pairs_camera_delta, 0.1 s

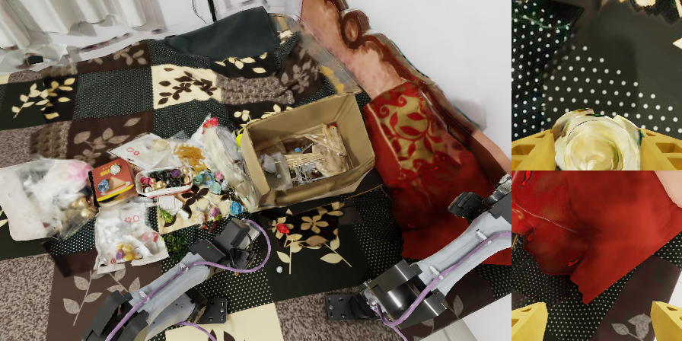R 551 117 735, 37 12 92, 72 59 -37, 69. L -43 253 934, 30 18 94, 76 54 -35, 48. Camera 951, -2 -53 -85

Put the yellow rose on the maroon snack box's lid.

R: position x=+0 y=+0 z=+0 rotation rx=+0.0 ry=-0.1 rz=+0.0 grip=-1 | L: position x=-48 y=-36 z=-13 rotation rx=+1.2 ry=-3.7 rz=-7.3 grip=-3
